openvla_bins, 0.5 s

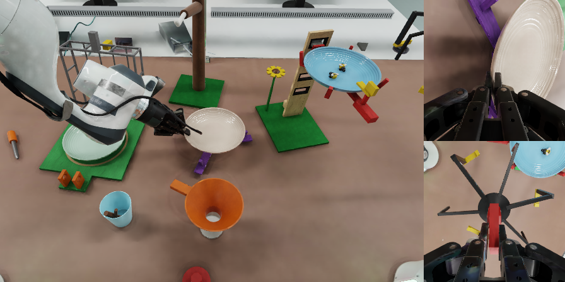R 548 -310 476, -3 65 76, -37 -71 60, 11. L -83 -28 873, 65 39 65, 75 -49 -45, 3. Camera 728, 3 -65 -76

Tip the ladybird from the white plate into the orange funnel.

128 128 128 128 128 128 0 127 135 139 129 131 128 1
